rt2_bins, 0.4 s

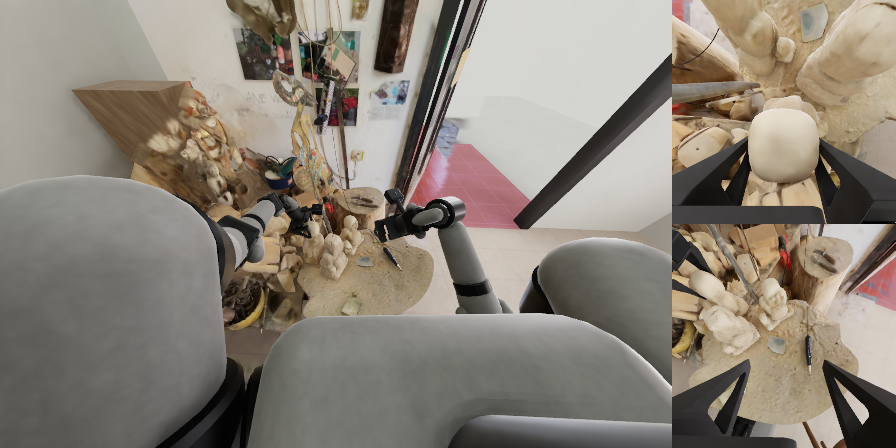R 487 -120 248, 55 20 -81, 34 -94 0, 89. L 601 164 118, -3 -43 -90, -100 5 1, 64. Base. Camera 63 60 709, 70 -1 -72, -1 -100 0

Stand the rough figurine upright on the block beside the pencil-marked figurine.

0 128 128 128 128 128 128 2 133 130 134 127 125 130 191 128 128 128
